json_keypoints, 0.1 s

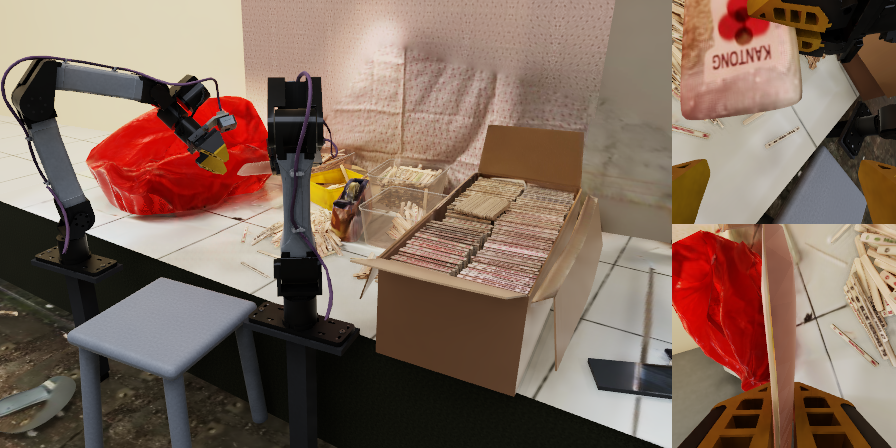R 353 -33 205, 50 65 -57, -38 -43 -82, 7. L 259 55 223, 11 -75 -65, -61 -57 55, 93. Camera -809 -776 614, 83 41 -38, 45 -90 0
{"right": {"points": [293.4, -111.0, 274.0, 357.9, -27.0, 216.0, 347.8, -38.4, 194.3]}, "left": {"points": [245.1, 145.6, 300.9, 224.3, 23.1, 254.7, 293.5, 87.0, 192.3]}}

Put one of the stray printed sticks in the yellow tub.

{"right": {"points": [271.7, -140.1, 293.5, 347.4, -66.4, 235.7, 339.1, -73.6, 219.0]}, "left": {"points": [242.6, 143.0, 277.1, 212.2, 25.5, 225.6, 290.9, 79.0, 172.4]}}
